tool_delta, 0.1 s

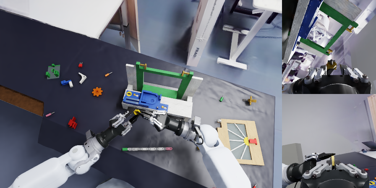R -8 691 256, -93 -14 33, 30 17 94, 6. L -19 692 257, 77 -20 61, -45 -84 30, 36. Camera 898, 0 90 44, 100 0 0

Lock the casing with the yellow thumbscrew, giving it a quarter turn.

R503501500500500500494 L501500474500500500501
